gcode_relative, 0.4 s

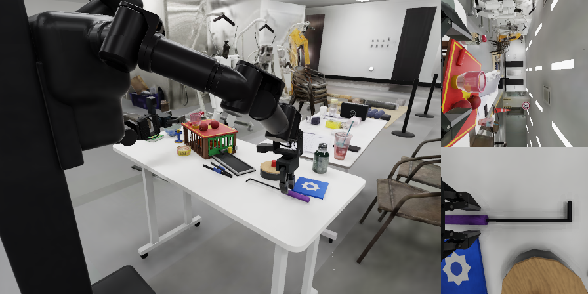R 490 -417 28, 1 -9 -100, 100 9 0, 38. L 473 216 206, 99 -1 12, -1 -100 -3, 107. Camera -326 -869 542, 66 66 -36, 70 -71 0

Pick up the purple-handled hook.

T1 G91 G1 X0.0 Y-0.9 Z-6.7 A0.0 B-0.3 C-0.1 S0.0
